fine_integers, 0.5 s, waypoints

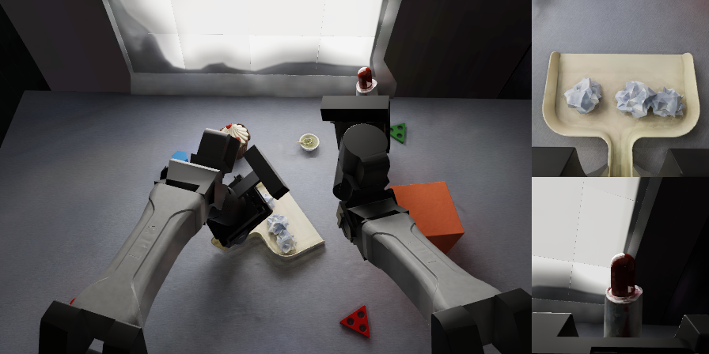R 656 -181 174, 97 -25 -2, -23 -94 23, 31. L 501 55 32, 21 -41 -89, -88 -48 2, 22. Camera 154 7 771, 54 -1 -84, -3 -100 0
65611,-18050,17366,20337,-137,19324,3125,50100,5460,3171,24369,-14363,5791,2163

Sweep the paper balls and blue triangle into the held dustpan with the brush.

65501,-21543,13820,20011,-64,19209,0,52330,3241,1681,23651,-14656,6672,0
